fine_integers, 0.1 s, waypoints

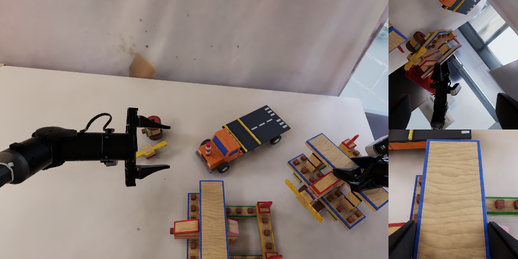R 378 -380 151, 52 48 -70, 61 -79 -8, 63. L 312 75 251, 34 -88 -34, 80 8 60, 81. Camera 2 -36 733, 60 8 -79, 13 -99 0
37848,-38032,15086,-25073,-8135,-9988,6341,31169,7550,25061,15626,11333,-3441,8102

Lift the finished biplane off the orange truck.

37854,-38029,15087,-25073,-8134,-9991,7618,31090,7345,24835,15932,11311,-3423,7326
